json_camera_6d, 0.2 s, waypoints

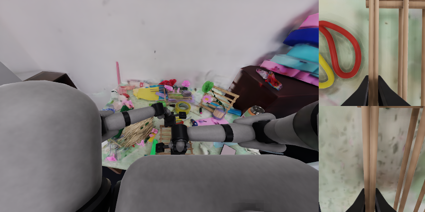R 97 271 560, 8 70 71, 4 -71 70, 10. L 100 138 688, 44 64 63, -4 71 -70, 10. Base. Camera 663, 0 -69 -72
{"right": {"position": [0.097, 0.271, 0.560], "rotation": [-0.996, 0.030, 0.084, 0.037, -0.714, 0.699], "gripper": 0.010}, "left": {"position": [0.100, 0.138, 0.688], "rotation": [0.900, -0.281, -0.335, -0.039, 0.712, -0.701], "gripper": 0.010}, "base": [0.000, 0.000, 0.000]}

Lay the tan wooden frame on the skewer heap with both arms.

{"right": {"position": [0.087, 0.262, 0.568], "rotation": [-0.996, 0.084, 0.025, -0.043, -0.713, 0.700], "gripper": 0.000}, "left": {"position": [0.075, 0.130, 0.695], "rotation": [0.900, -0.331, -0.284, 0.043, 0.714, -0.699], "gripper": 0.000}, "base": [0.000, 0.000, 0.000]}
